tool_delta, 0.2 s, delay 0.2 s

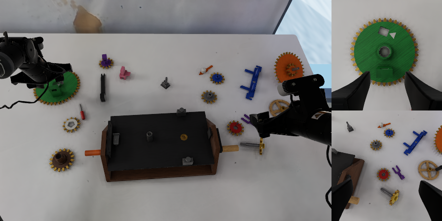R 268 480 289, -18 75 63, 96 1 27, 100. L -350 602 472, -9 94 33, 95 -2 31, 52. Camera 683, 2 85 52, 100 -2 0

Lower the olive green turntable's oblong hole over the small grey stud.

R500500500 L501496499502501500499
